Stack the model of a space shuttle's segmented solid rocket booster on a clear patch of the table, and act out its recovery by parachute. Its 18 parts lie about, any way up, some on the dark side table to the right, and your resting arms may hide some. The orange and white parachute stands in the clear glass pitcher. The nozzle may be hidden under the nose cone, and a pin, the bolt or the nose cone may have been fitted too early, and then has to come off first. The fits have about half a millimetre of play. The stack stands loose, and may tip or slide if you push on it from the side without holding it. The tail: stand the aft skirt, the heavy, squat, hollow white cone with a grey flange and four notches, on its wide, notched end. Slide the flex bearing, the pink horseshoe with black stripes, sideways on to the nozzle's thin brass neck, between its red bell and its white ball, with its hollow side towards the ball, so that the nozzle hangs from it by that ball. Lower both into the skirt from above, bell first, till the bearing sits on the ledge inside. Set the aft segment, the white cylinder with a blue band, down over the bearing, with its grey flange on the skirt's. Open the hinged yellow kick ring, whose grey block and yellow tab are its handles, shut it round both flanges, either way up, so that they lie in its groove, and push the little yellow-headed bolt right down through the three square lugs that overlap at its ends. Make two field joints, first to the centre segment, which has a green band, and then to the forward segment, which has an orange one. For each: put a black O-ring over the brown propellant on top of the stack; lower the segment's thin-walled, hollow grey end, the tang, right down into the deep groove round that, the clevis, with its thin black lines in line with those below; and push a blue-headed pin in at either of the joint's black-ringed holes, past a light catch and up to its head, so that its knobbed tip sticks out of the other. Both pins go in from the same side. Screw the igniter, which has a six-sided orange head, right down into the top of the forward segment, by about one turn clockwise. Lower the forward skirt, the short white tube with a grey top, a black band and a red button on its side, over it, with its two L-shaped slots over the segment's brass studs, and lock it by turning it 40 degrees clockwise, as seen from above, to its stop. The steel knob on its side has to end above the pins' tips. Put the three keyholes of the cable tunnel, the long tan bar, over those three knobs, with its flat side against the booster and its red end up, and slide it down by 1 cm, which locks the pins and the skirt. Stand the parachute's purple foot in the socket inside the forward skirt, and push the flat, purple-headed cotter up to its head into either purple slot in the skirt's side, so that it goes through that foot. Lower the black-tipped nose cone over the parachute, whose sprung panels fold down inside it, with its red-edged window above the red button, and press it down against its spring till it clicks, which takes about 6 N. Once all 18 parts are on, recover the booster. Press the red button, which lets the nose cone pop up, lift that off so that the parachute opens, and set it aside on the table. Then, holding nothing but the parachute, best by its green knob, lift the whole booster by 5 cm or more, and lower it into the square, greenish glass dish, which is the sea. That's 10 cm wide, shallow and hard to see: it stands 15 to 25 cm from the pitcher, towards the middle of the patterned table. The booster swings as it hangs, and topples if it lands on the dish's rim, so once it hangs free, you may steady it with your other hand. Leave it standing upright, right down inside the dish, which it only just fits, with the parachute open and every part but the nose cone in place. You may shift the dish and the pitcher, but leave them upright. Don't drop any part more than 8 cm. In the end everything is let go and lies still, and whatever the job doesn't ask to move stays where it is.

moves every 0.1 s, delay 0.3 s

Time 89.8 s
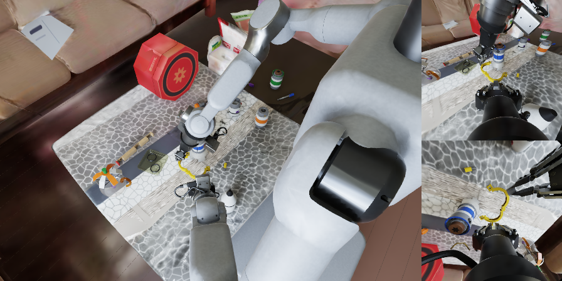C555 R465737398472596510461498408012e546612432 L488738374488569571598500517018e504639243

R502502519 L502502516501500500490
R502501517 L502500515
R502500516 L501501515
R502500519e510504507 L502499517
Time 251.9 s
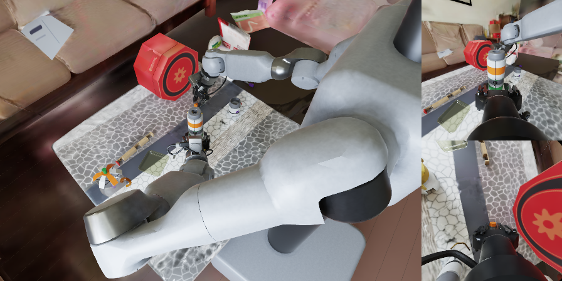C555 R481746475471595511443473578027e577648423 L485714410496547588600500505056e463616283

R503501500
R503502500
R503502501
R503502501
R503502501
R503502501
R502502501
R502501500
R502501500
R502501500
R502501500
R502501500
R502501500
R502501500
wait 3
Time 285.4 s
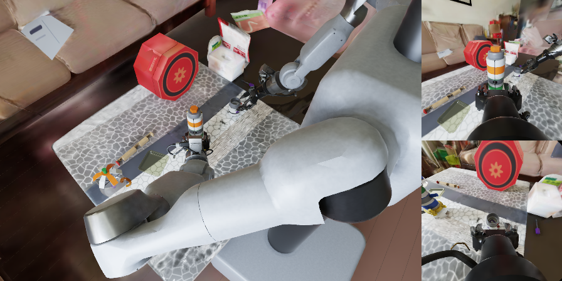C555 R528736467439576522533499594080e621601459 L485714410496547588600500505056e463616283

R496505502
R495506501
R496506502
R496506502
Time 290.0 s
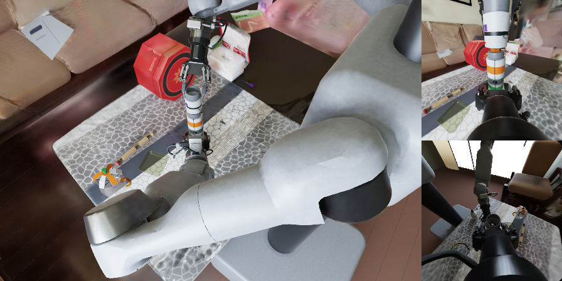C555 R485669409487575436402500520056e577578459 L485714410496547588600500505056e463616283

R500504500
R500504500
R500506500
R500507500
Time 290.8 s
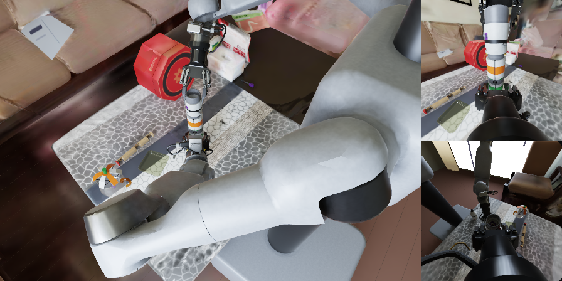C555 R485673409487575435402501520056e576580458 L485714410496547588600500505056e463616283

R500507500
R500507500
R500504500
hold
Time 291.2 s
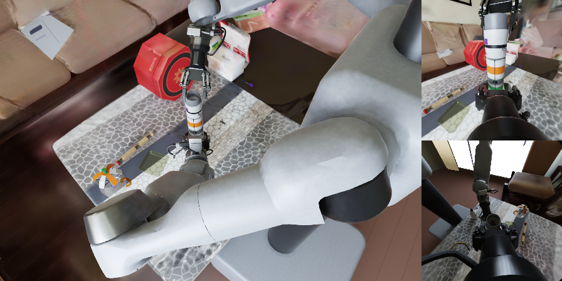C555 R485675409487575435402501520056e575581458 L485714410496547588600500505056e463616283

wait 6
R501501500500508500490
R500501500500515500490
R502501501500523500490
R501501501500529500490
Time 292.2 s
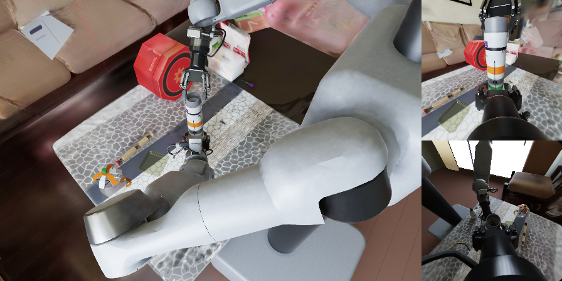C555 R484676409483575436404501527056e580582459 L485714410495547588600500505056e463616283

R502501501500530500490
R502501500501530500490
R502501499501527500490
R502501499501522500490
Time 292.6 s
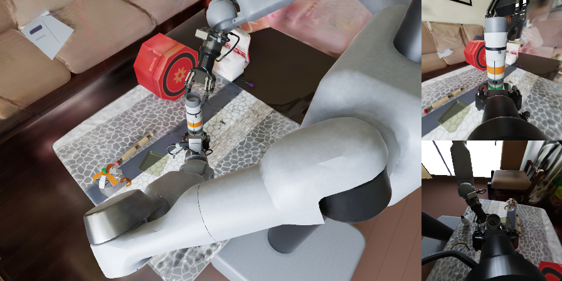C555 R484676409461574446420501559056e592582462 L485714410495547588600500505056e463616283

R502501499500516500490
R500500500500500500490
R500500500500500500490
R499500502500504500490
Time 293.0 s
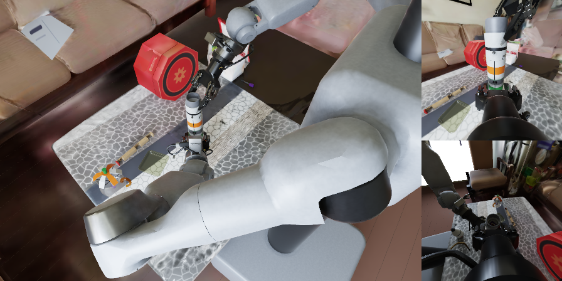C555 R483676409445575462444501583056e602584463 L485714410496547588600500505056e463616283

hold
hold
hold
hold
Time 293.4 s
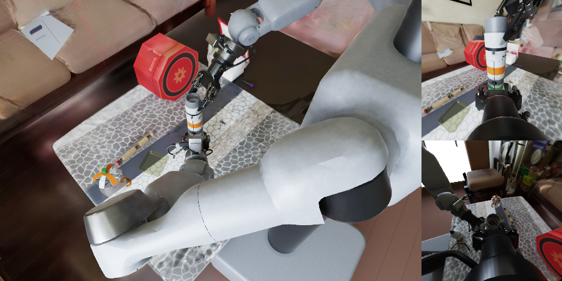C555 R483676408445574462444501583056e603585463 L485714410495547588600500505056e463616283

R501500501 L501500500501500500521
R502500501 L501500500501500500521
R502500501 L501493485500500500519
R502500501500500501490 L499487468498500500506
R502500500 L496484460
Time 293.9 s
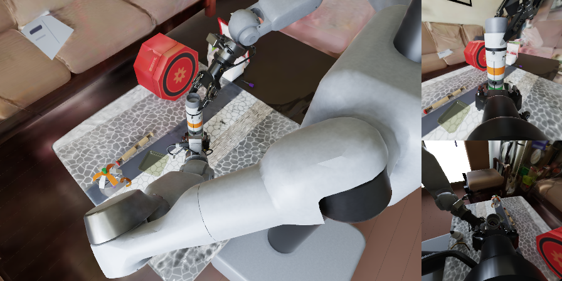C555 R484676409445574462444501583056e603585463 L486713411496545589600500505070e463615281

R503500500e500492500 L498483461
Re498491500 L488493469499495500507
L477504477498490500507
L459521490498484500505
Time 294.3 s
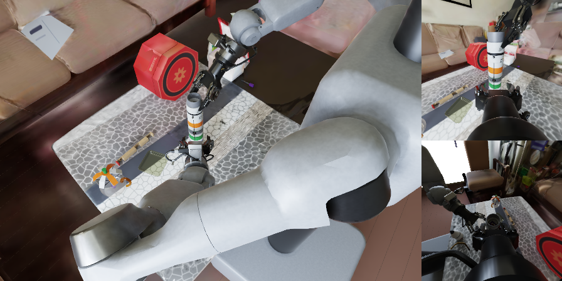C555 R484676409444574462444500583056e604584463 L486706397495546589600500505076e463610272

L447531499498480500500
L440535505498479501500
L440534505499479501500
L440535504499478500500
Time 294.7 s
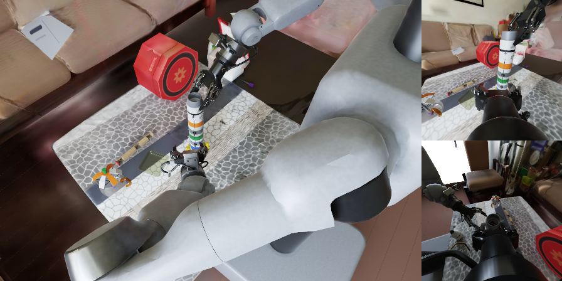C555 R485676409444574462444500583056e604583463 L473712394479548585597499524082e464612270

Re497493500 L440536504498478500500
Re496492500 L439535504498479501500
L438534504498479501500
L444530501498480501500
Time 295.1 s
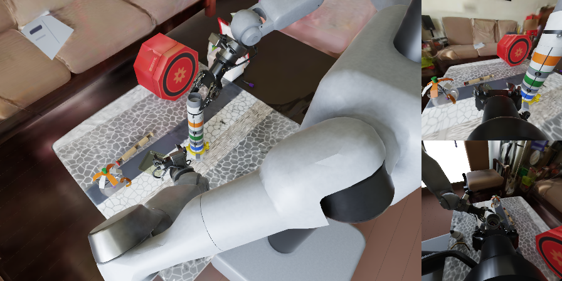C555 R485676409444574462444500583056e604583463 L450726397455550575585498552082e467622280

L451525501499483501500
L464519499499487501500
L473513497499491501500
L485507496499495500500
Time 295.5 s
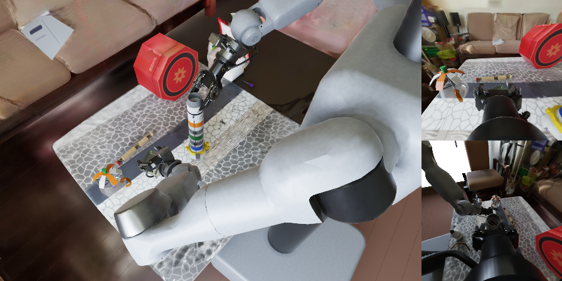C555 R485676409444574462444500583056e603581463 L430738400438551560569499572082e471632292

L491503495
L496502496
L496502496
L496502496
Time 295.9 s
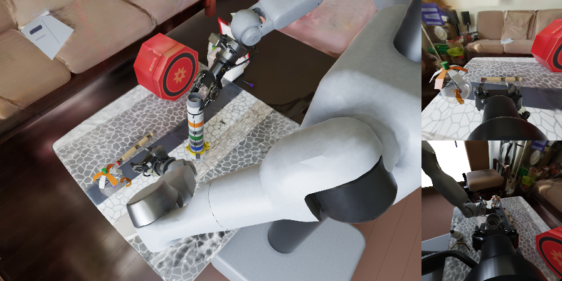C555 R485676409444574462444500583056e603581463 L425741400434551555564500577082e474635297

L497501497
L497501497
L497501497
L497501497
L497501497
L497501497
L497501497
L498501497
L499501498
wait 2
L490507506
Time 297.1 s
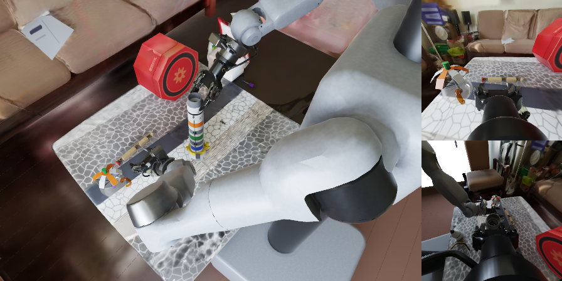C555 R485676409444574462444500583056e603581463 L423741399433551554563500578082e474636299

L484512511
L483510512
L485509508
L488508507
L490507506
L494504504
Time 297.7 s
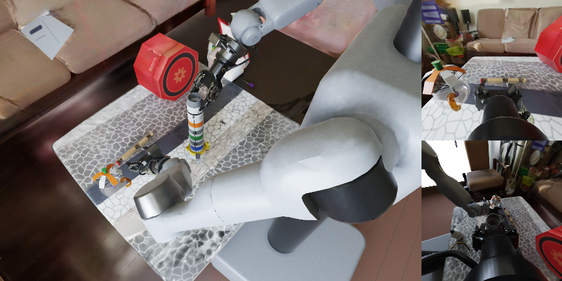C555 R485676409444574462444500583056e603581463 L418745403433551554563500578082e476638303

L495503503
L496504504
L496504505
L495504504
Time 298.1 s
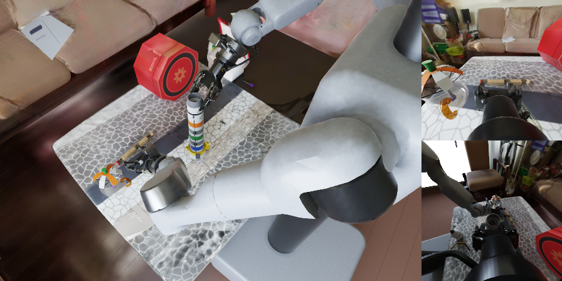C555 R485676409444574462444500583056e603581463 L415747405433551554563500578082e479640307

L495504504
L496503503
L499501502
L500500500
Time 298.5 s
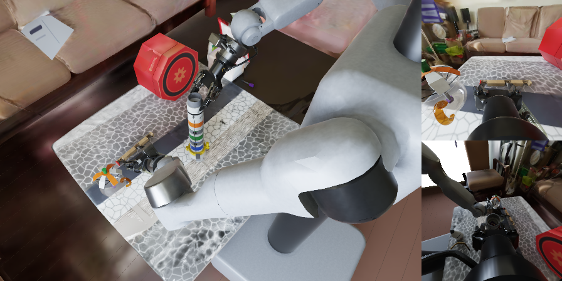C555 R485676409444574462444500583056e603581463 L413749407433551554563500578082e480641309

L501500501500500500460
L500500500500500500460
L500500500500500500460
L500500500500500500460
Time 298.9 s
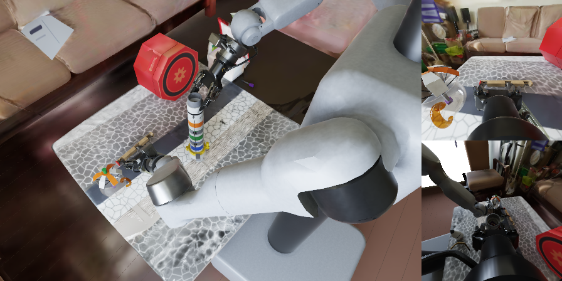C555 R485676409444574462444500583056e603581463 L413749407433551554563500578072e480641310

L500500500500500500460
L500500500500500500460
hold
hold
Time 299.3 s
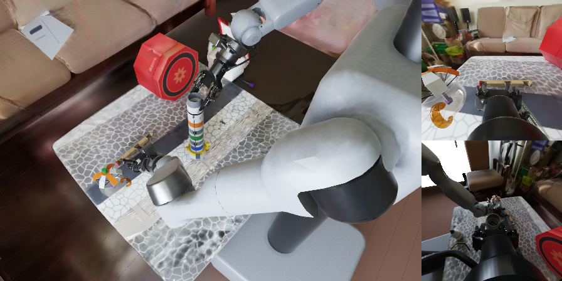C555 R485676409444574462444500583056e603581463 L413749407433551554563500578067e480640309

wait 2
L500486500
L500472501
L509460499499509508490
L521459495498517515490
L532466485496522519490
L535464484496525521490
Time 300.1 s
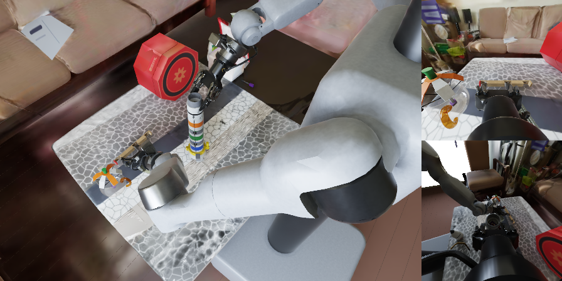C555 R485676409444574462444500583056e603581463 L412739407432548556565504576067e475636304

L536464482495526522490
L535464481495525523490
L538466483495522524490e490478473
L540469483494519525490e493480476
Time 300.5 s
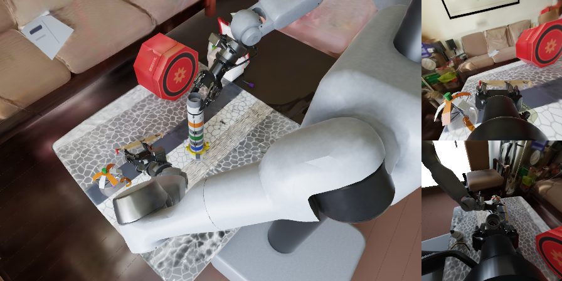C555 R485676409444574462444500583056e603581463 L426722400444530577582535545067e467625291

L545472484493515526490
L549473485493513528490
L556476488493510529490
L558478487493507530490
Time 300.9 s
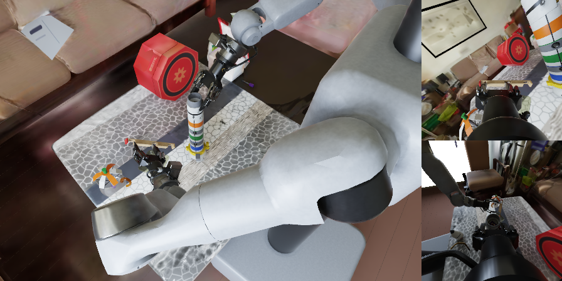C555 R485676409444574462444500583056e603581463 L439709394455519587572565523067e464618283

L563479492494506530490
L564481495494506530490
L558485502494505525490e508517500
L549487507495504521490e509517499
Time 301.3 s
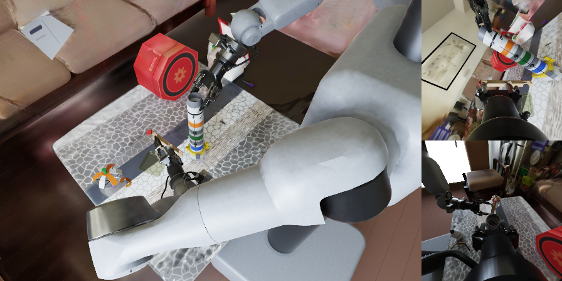C555 R485676409444574462444500583056e603581463 L463697390458506590530595507067e464618282

L532490508497502514490
L523491508499502510490
L511495504500501505490
L506499501e502503495
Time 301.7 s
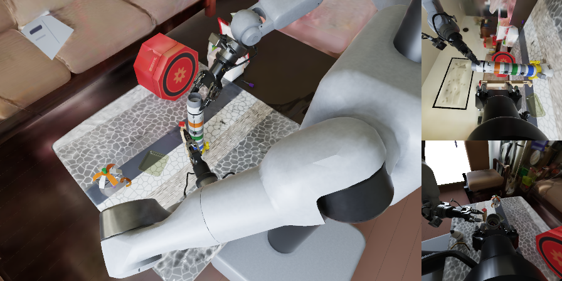C555 R485676409444574462444500583056e603581463 L479692392461502592504600500067e466622283

Le502502493
hold
hold
hold
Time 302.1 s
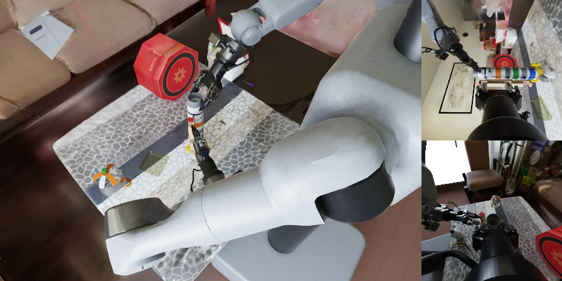C555 R485676409444574462444500583056e603581463 L481691393462500592500600500067e467624283

Le504504486
Le510508474
L497501499e514511468
L497500499e516512469
L497500499e518512470
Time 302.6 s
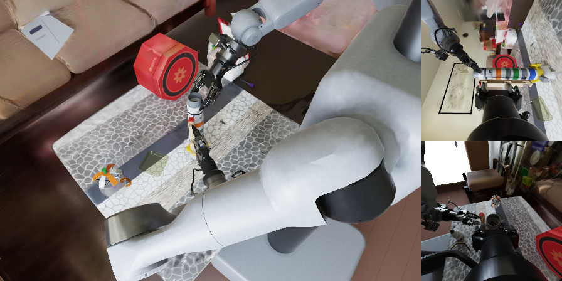C555 R485676409444574462444500583056e603581463 L482691393463500593499600499067e470626277

L498501498e520512471
L498501498e522513472
L497501498e523512473
L497500499e525512474
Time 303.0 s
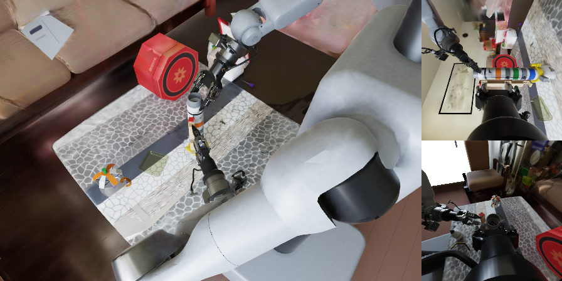C555 R485676409444574462444500583056e603581463 L482690394463500593499600500067e476631267

L497500499e526512476
L497501498e528512478
L497501498e529512479
L498501498e530512481
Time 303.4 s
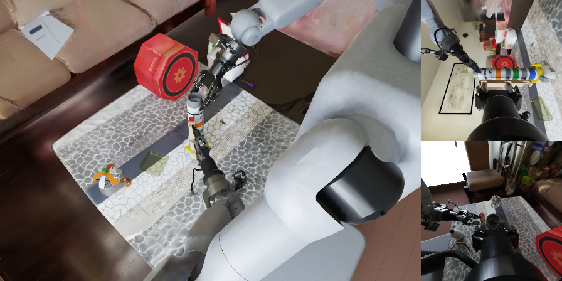C555 R485676409444574462444500583056e603581463 L482690394463500593499600500067e487636256

L498500499e531512483
L498500499e533512485
L498500499e534512487
L498500499e534512489
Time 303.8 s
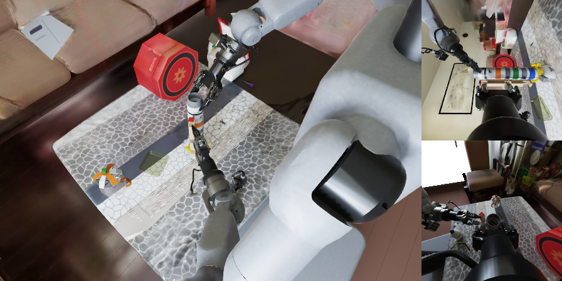C555 R485676409444574462444500583056e603581463 L482691393463500593499600499067e498641250

L498500499e535511491
L498500499e535511493
L498500499e536510495
L498500499e536510497
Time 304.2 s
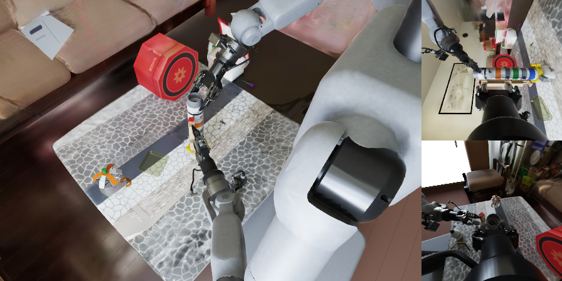C555 R485676409444574462444500583056e603581463 L482691394462500593499600499067e513646246

L498500498e537509499
L498500498e537509501
L498500499e536509503
L498500499
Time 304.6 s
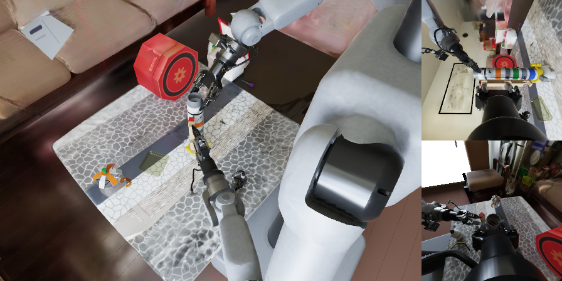C555 R485676409444574462444500583056e603581463 L482691393462500593499600499067e525650245

L498500499
hold
hold
hold
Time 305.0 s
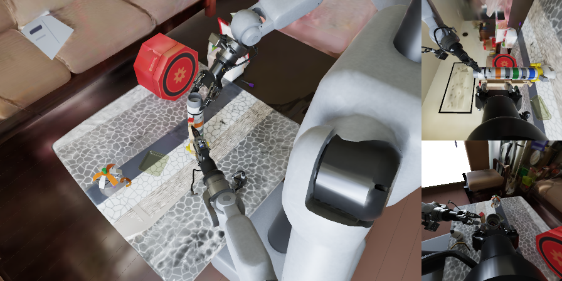C555 R485676409444574462444500583056e603581463 L481691393461500592500600499067e535652245

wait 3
L501500503
L501500505499501500490
L502500506
L503498507
L504499508
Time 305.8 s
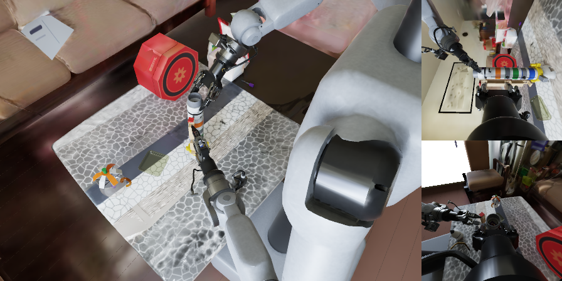C555 R485676409444574462444500583056e603581463 L481691394462501592500600499067e535652246

L505500508499501500490
L504501506
L503499503
L503499502
